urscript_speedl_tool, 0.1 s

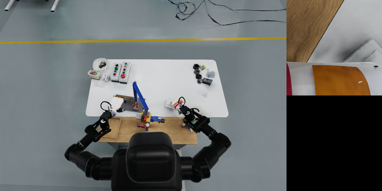R 255 1185 460, -18 97 -14, -52 3 85, 94, tips -73 87 180, -76 204 194, -69 120 144, -87 119 134, -108 124 126. L -146 1096 447, 55 83 6, 6 -11 99, 51, tips -1 132 173, 3 204 183, 17 144 132, 32 153 122, 53 161 116. Camera 1237, 0 90 44, 100 1 0

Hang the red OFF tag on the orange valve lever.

speedl(in_tool([0.000, 0.000, 0.000, 0.00, 0.00, 0.00]), a=5) # right
rq_move(0) # right
set_thumb([0.000, 0.000, 0.000]) # right
set_index([0.000, 0.000, 0.000]) # right
set_middle([0.000, 0.000, 0.000]) # right
set_ring([0.000, 0.000, 0.000]) # right
set_little([0.000, 0.000, 0.000]) # right
speedl(in_tool([-0.041, 0.007, 0.046, -0.21, -0.29, -0.06]), a=5) # left
rq_move(158) # left
set_thumb([0.000, 0.016, -0.005]) # left
set_index([0.004, -0.024, 0.001]) # left
set_middle([0.000, 0.000, 0.000]) # left
set_ring([0.000, 0.000, 0.000]) # left
set_little([0.000, 0.000, 0.000]) # left
